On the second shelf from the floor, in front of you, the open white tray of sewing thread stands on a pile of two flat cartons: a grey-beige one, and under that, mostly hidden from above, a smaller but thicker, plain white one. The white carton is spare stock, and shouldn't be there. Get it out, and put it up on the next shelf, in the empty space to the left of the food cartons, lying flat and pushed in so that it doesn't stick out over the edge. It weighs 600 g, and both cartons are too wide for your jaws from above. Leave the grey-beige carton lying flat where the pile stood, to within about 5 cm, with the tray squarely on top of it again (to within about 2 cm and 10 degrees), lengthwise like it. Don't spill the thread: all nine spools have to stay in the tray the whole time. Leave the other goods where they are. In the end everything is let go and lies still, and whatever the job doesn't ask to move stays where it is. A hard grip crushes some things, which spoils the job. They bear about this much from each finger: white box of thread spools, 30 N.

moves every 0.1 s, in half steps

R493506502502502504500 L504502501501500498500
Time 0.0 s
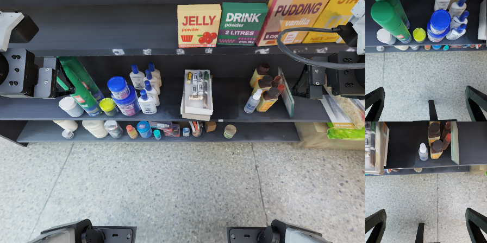C558 R569565308501590544600501496098 L431563310503589546600498497098

R486510504507506508500 L506502502504502498500
R471522510515514517500 L513506506508504496500
R456524516524520525500 L521508509513506493500
R444520522533524532500 L531504510519508492500
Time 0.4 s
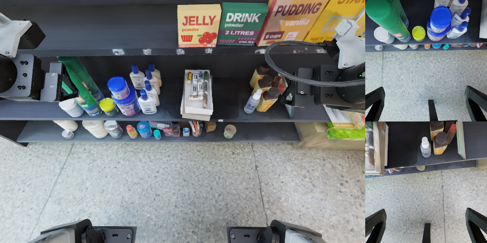C558 R566572307499590544599507489098 L431567311503589545600498497098

R438514529539528537500 L538494513524512489500
R437514536543530540500 L543490514529512487500
R436514541544532541500 L542490518528510484500
R438510545546532542500 L543492520528510484500
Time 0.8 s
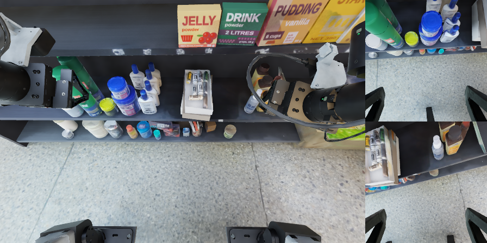C558 R556581308492583556594524478098 L436569311509585552600495492098

R438508548547534543500 L543490520528512484500
R443504549547536543500 L543490520528512484500
R445502548547536543500 L543490520528512484500
R453498549548540542500 L545488521528512484500
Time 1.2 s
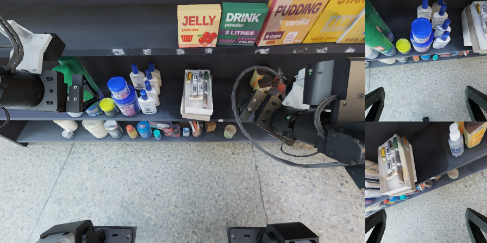C558 R545590311485572568585545471098 L440572313515580558599491487098

R455494549548540542500 L545488521530512485500
R455492549548542542500 L543486520531512484500
R457488550550544543500 L543484520531512484500
R458488548550544543500 L542482521531512484500
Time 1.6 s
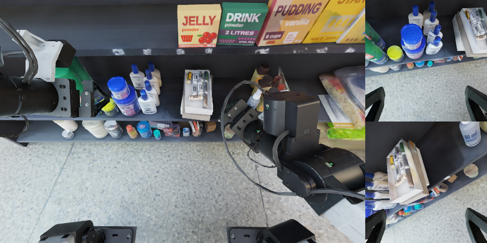C558 R535599314485560578571561466098 L445575315521574564598488481098

R459488547550546546500 L544480522531512484500
R459492547550546546500 L543482520529512483500
R459494544551546549500 L543482520529512483500
R460490543552546550500 L543480520531512484500
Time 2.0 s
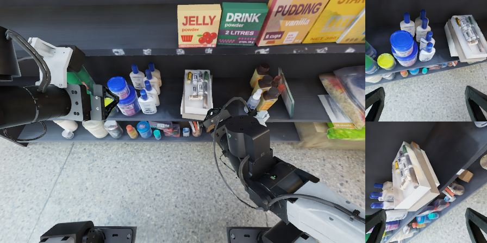C558 R526608317490548587556575465098 L450577317527567568596485476098

R460484543554546551500 L543478520531514484500
R459480541554546554500 L542476518531512484500
R460480537556546555500 L542474518531512484500
R461478533554546557495 L537472515527512486500
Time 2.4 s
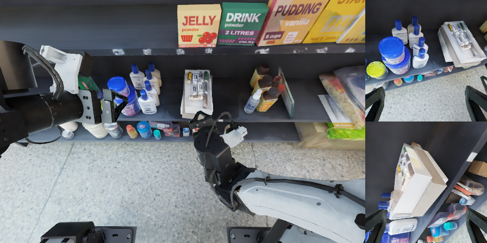C558 R517617321499534594539587470097 L454579319533560572594483471098

R467476528553542556495 L528470513523510488500
R477462525547536551500 L522466510520508491500
R476452527543532548500 L519470505518506491500
R480456522538528541500 L517472501515506491500
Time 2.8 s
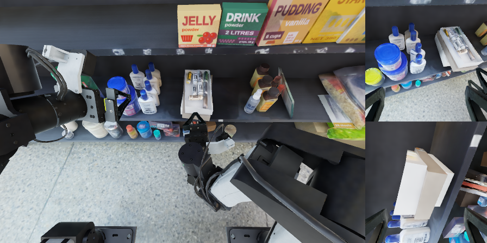C558 R512619323508519598521596480094 L456579320535556575593483469098

R479472516531522535500 L514474499513506493500
R486484511524518527500 L514474499511506493500
R490484510520516524500 L514476499511506493500
R491484508516514518500 L511480499509504495500
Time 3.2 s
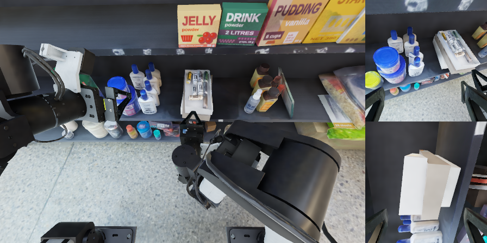C558 R509619325513511598510599488094 L457577320537553576593482467098

R489488507515512517500 L508488499505504497500
R488496506513510516500 L506494499
R485502506511510514500
R489498504508508512500
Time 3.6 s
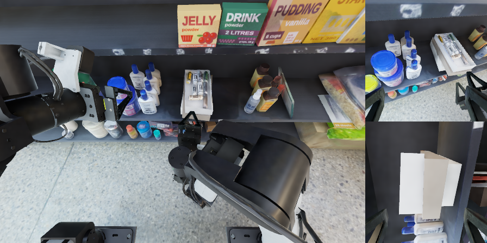C558 R508620325516507598505600492094 L458575320539551576592481465098

R492492504508508509500
R497490503507506508500
R497492503505504507500
R496496502503504505500
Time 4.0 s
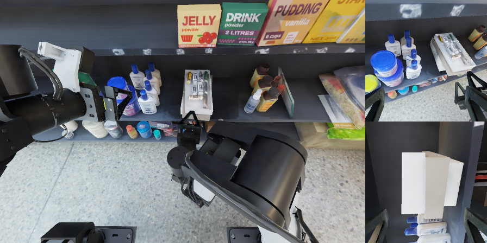C558 R508619325518506598502600493094 L458575320539551576592481465098

R496498502
R496498502
hold
hold
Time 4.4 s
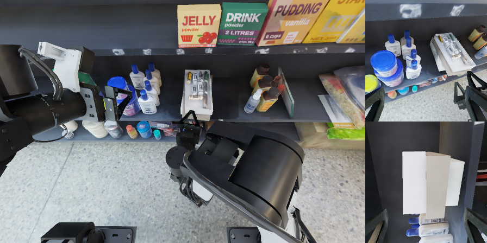C558 R507619326519505598500600495094 L458575320539551576592481465098

hold
hold
R500500510
R501500518
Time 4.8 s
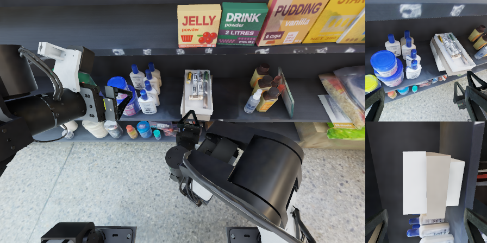C558 R507618326520505598500600495094 L458575320539551576592481465098

R504500542503500497495
R507502562503500497495
R512504571502500494495
R506500569502496494500
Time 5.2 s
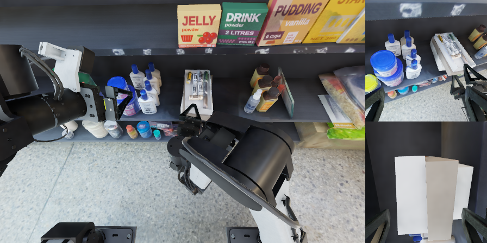C558 R509619334525503597498600497088 L458576320539551576592481465098

R499500558501492493495
R495500550499490494500
R495500537498488493500
R495504529496488492500
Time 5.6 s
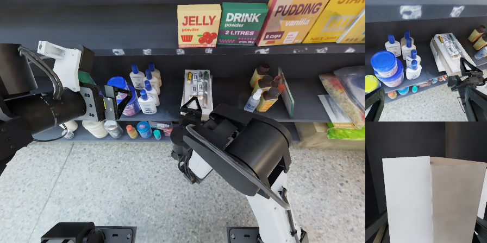C558 R510618341525501597497600500085 L458575320539551577592481465098

R493508518495490491495
R491510514495490491495
R492510509495492491494
R494510508495492491494
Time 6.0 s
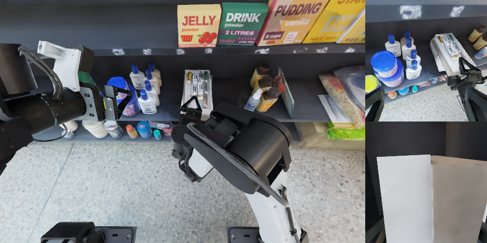C558 R510618342524501597497600499078 L458575320539551576592481465098

R494508508493492492494
R494508508493492492494
R497506507495494493494
R498504506497496495494
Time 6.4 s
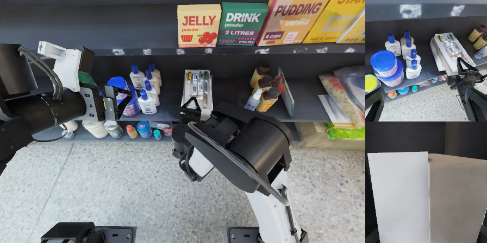C558 R509619343521502598500600498069 L458575320539551576592481465098

R499502502498498496494
R497500500498500499494
R500500500498500499494
R500498500500500500494
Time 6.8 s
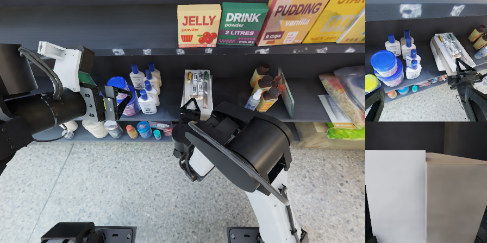C558 R509620343520503598502600496062 L458575320539551576592481465098

R500496500502500501494
R500496500502500501494
R500496500502502501495
R500496500502500501495
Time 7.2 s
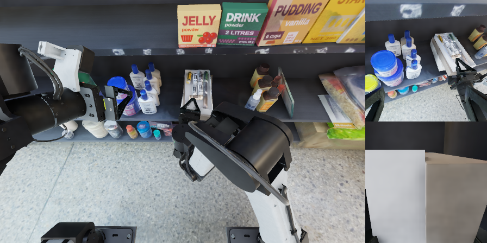C558 R509620343520503598502600496060 L458575320539551576592481465098

R501490498502500501507
R501486498
R503474497504500501500
R504462495507500501500
R505450494508500499500
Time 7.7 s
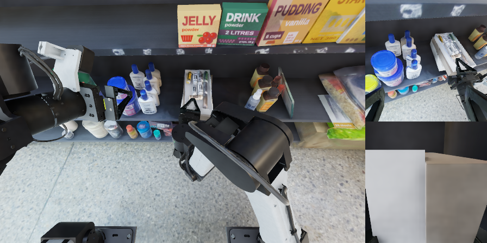C558 R509619343520503598502600496060 L458575320539551576592481465098

R506438492510500500500
R506436492512502502500
R506434492512502504500
R505440494515502507500
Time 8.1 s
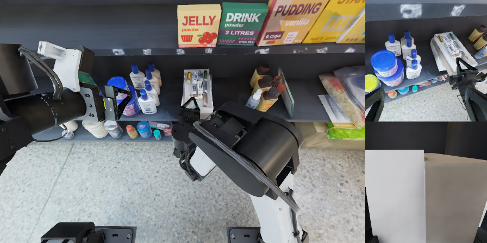C558 R509618343520504598507600494060 L458575320539551576592481465098

R505442494515502510500
R505444494517502511500
R505444494517502511500
R505444494517502511500
R505444494517502511500
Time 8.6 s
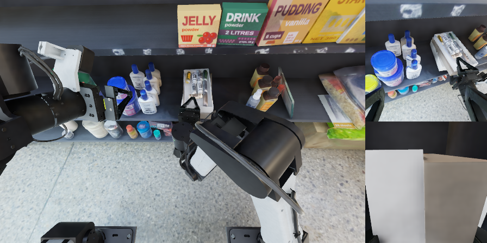C558 R510617342520504598508599494060 L458575320539551576592481465098

R505446494516502513500
R503452497516502513500
R500456500516502515500
R499464502514500514500
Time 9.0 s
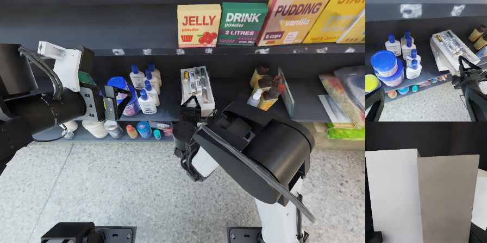C558 R510615342520503598509600495060 L458575320539551576592481465098

R502470501513500513500
R502472501513500513500
R499472502513500513500
R499474502513500513500
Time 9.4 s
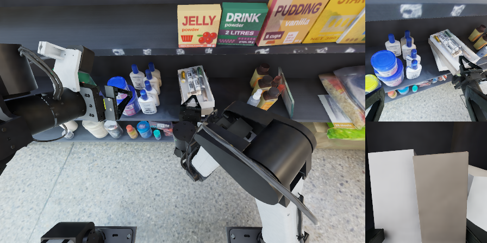C558 R510614342520503598508600495060 L458575320539551576592481465098

R499474502513500513500
R500474500513500513500
R504464498513500513500
R510454498513502516500
R525432492516502518500
R538418487515504520500
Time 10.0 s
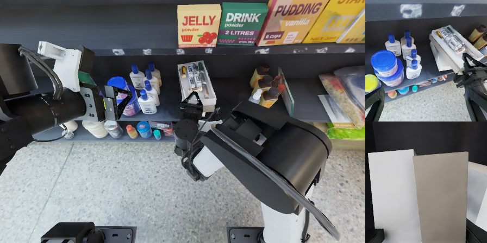C558 R511607341520499598503600500060 L458575320539551576592481465098

R534442489511502514500
R539448493507504513500 L502504501
R542458493501502508500 L504506501500498500500
R535476492 L504506501
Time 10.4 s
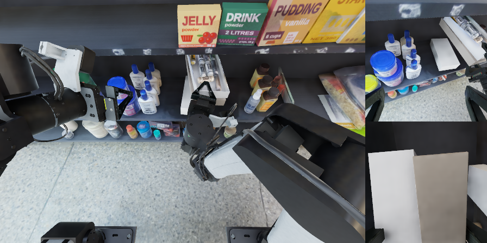C558 R518593339524492597492599511060 L458575320539552576592482465098

R547484497493500499500 L522524508495492496500
R552504499486496491500 L537540515493486492500
R543532501480494486500 L534542515493486492500
R540540504477492484500 L532556524492480491500
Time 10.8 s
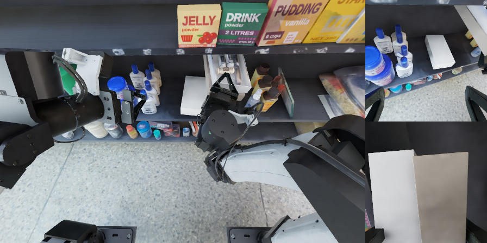C558 R530585337531487594487598517060 L465580320540554574592479467098

R532544508477488484500 L534556528492476488500
R533544506475484483500 L547564531492474488500
R521544509477484484500 L535550526493476489500
R524542509477484487500 L530546530496472489500
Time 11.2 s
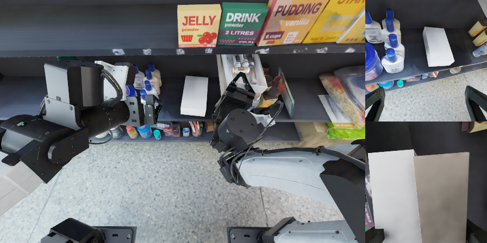C558 R539583336532488594488598517060 L474589322537559572593473474098

R525540510477482487500 L533546532497470487500
R535540508477482487500 L547558531496470486500
R526542509478484490500 L534550525496474489500
R524540509479484491500 L531548528497474487500
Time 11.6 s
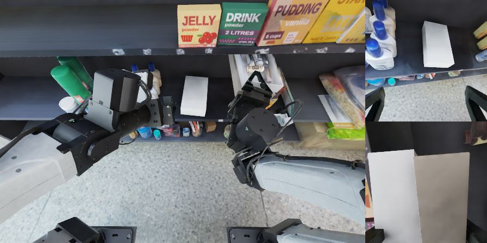C558 R548582335531488594490598516060 L482597325532561572594469484098

R522542510478484492500 L533546532497472487500
R531540510478484492500 L548558533496474486500
R519540508479486494500 L535542526496478489500
R511538509481486495500 L530528540502480488500
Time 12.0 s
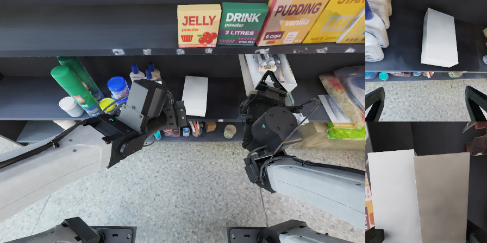C558 R556581335531489594491599515060 L489608327528566570594467494098

R500540510481484495500 L534520553507482488500
R498538512481484495500 L542520560509484489500
R497538510483486496500 L545528562508488491500
R492536509484488497500 L541524567509490492500
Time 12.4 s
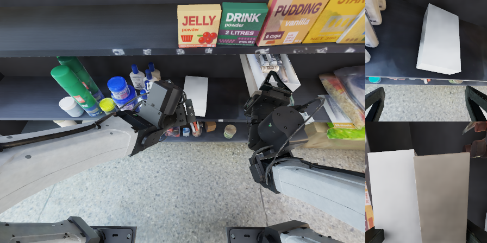C558 R558582335528490595492599513060 L496615334526567570594465499098

R487536510486488499500 L537516566512492492500
R485534509486490499500 L530516558511494493500
R488532508486492499500 L527512550511494493500
R492530507486494499500 L523508544509496495500
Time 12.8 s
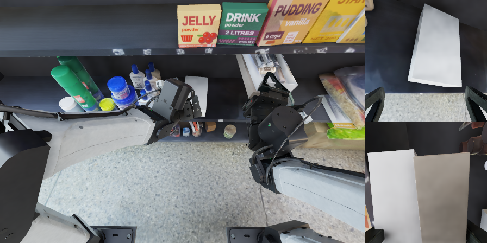C558 R557584335525493597492599510060 L501619341526565571593464500098

R495524506490496500500 L520508539508496496500
R497514503494498501500 L515506533508496496500
L511506527507496498500
L508506525505496497500
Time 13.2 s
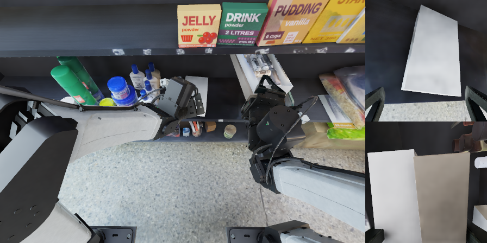C558 R556586336523497597492600505060 L503621345526564572593463499098

R504498501 L510506523505496497500
R504498501 L510508523505496497500
R503498500 L508510522505496497500
L505508519504496498500
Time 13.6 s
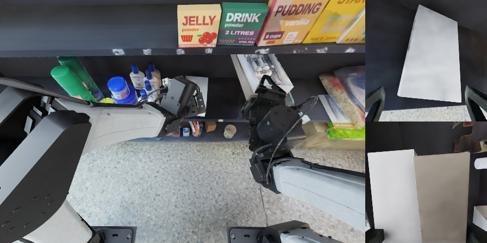C558 R556586336523497597492600505060 L505622347526564572593463499098

L503504515504496498500
L501500514505496497500
L500500510504496498500
L498502509504496498500
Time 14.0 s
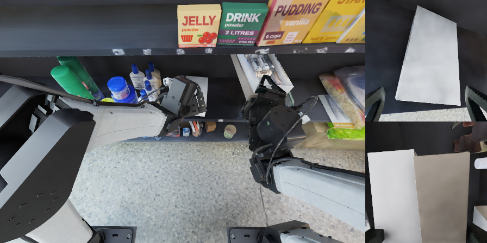C558 R556586336523497597492600505060 L505622348526563573593462499098

L498502509
L498502506
L497500503
hold
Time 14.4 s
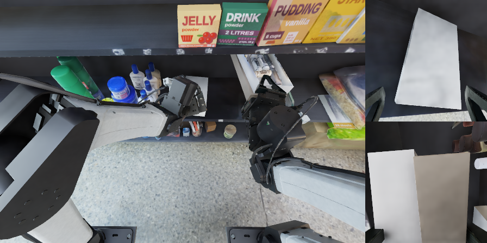C558 R556586336523497597492600505060 L505622349526562574592462500098

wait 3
R500496500
R500496500
R500496500
R500496500
R502494501
R503494500
R500494500
R500494500
R500494500
R500494500
R500494500
R500494500
R500494500
R500494500
R500494500 L500506503503500500500
R500494500 L501510506506498499500
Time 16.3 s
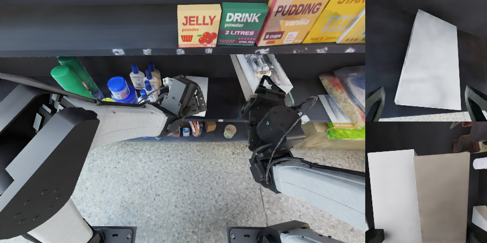C558 R556587336523497597492600505060 L505622349526562574592461500098

R500494500 L504516521513498497500
R500494500 L504522537515498497500
R500494500 L509520556513498497500
R500494500 L512510571510500498500
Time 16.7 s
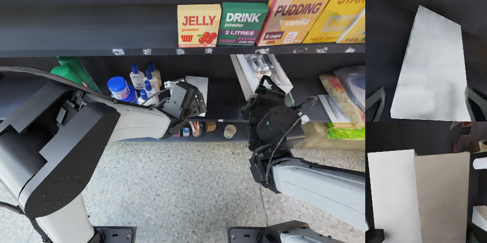C558 R556587336523497597492600505060 L506628352525560576592461500098

R500494500 L511488591510502498500
R500494500 L516474601509506495500
R500494500 L519478590504514498500
R500496500 L522496577496522502500
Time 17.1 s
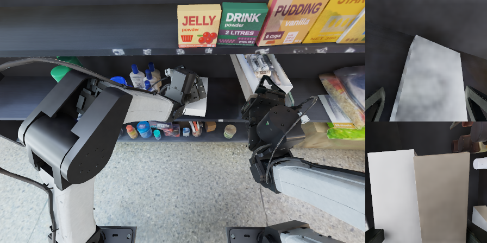C558 R556587336523497597492600505060 L507624368526554580590457499098

R500494500 L521512563488530506500
R500494500 L519522556485534506500
R500494500 L516524541485534506500
R500496500 L514524527487532507500
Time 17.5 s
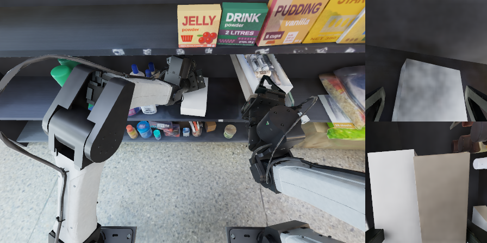C558 R556587336523497597492600505060 L509624379534557575590457492098

R500496500 L520522504487528507500
R500494500 L527520489489524504500
R500496500 L538520472489524504500
R500496500 L549520462490526502500
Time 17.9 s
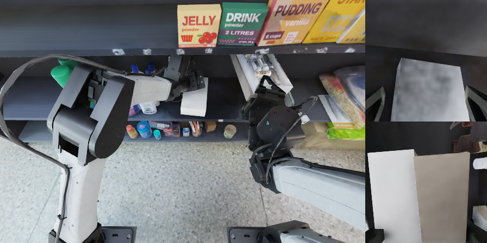C558 R556587336523497597492600505060 L510626379539560570590458487098

R500496500 L556520456489528501500
R500494500 L567520446489532501500
R500496500 L568518442489528501500
R500496500 L574518434490528500500
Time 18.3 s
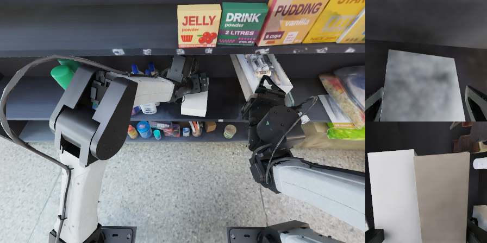C558 R556587336523497597492600505060 L514627376541562567589458483098

R500496500 L585518420488526498500
R500496500 L594516409488524498500
R500496500 L591510409490520497500
R500496500 L585500417492518494500
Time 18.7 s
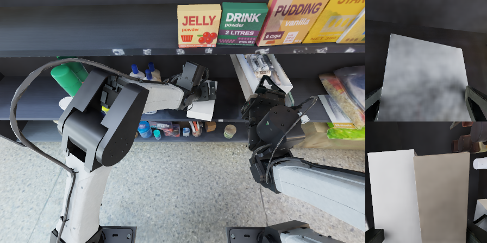C558 R556587336523497597492600505060 L522630368543564564590461479098

R500496500 L571490431492516491500
R500496500 L562488437493514492500
R500496500 L556488440492514491500
R500496500 L555488442492514494500
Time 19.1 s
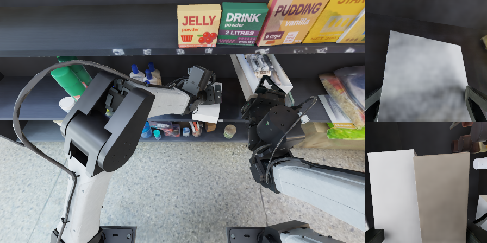C558 R556587336523497597492600505060 L526630365543564564590461479098

R500496500 L555488442492514494500
R500496500 L555488442492516494500
R500494500 L550488445492516494500
R500494500 L547488448492516494500
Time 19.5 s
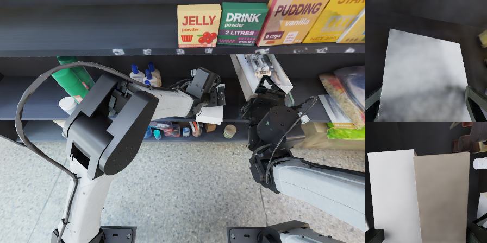C558 R556587336523497597492600505060 L529630363543564564590461480098

R500494500 L548488447492516494500
R500496500 L548488447492516494500
R500496500 L547488448492516494500
R500496500 L543488450492516494500
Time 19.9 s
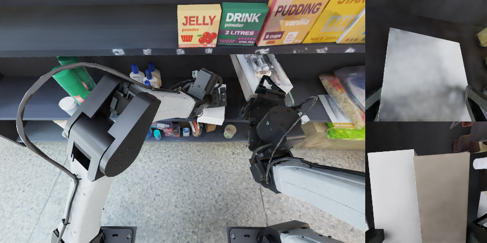C558 R556587336523497597492600505060 L530630361542563565590460480098

R500496500 L541488453492518494500
R500496500 L539488455492518494500
R500496500 L539488455492518494500
R500496500 L536488459492516494500
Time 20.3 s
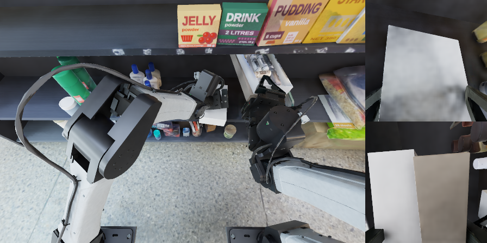C558 R556587336523497597492600505060 L532630359544564563589460478098

R500494500 L528488469494514495500
R500496500 L514488486497508495500
R500496500 L502488501
R500494500 L496488512
